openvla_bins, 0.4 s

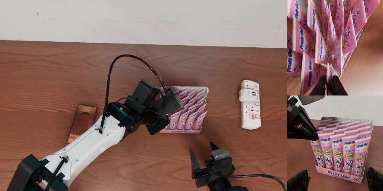R 170 159 690, -28 -74 61, 96 -26 12, 65. L 72 65 782, 59 10 81, 42 81 -40, 6. Camera 878, 0 -44 -90

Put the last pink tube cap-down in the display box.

128 128 128 128 128 128 174 128 124 121 132 130 126 54
